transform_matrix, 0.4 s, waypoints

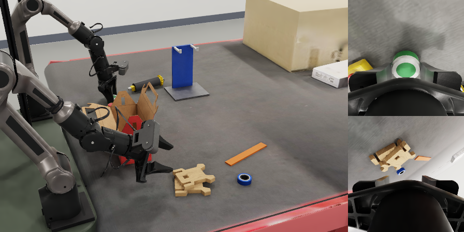R 276 -316 98, 85 -1 -53, 35 77 54, 59. L 286 267 28, 21 -11 -97, 50 87 0, 44. Camera -63 -1136 692, 35 81 -47, 92 -40 0
right matrix: -0.401 0.349 0.847 0.276 0.639 0.769 -0.014 -0.316 -0.656 0.536 -0.531 0.098; gripper: 0.059
left matrix: -0.844 0.496 0.206 0.286 0.483 0.868 -0.113 0.267 -0.235 0.005 -0.972 0.028; gripper: 0.044

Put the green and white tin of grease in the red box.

right matrix: -0.402 0.349 0.847 0.276 0.638 0.770 -0.014 -0.316 -0.656 0.535 -0.532 0.098; gripper: 0.060
left matrix: -0.829 0.517 0.215 0.286 0.502 0.856 -0.126 0.258 -0.249 0.004 -0.969 0.061; gripper: 0.032
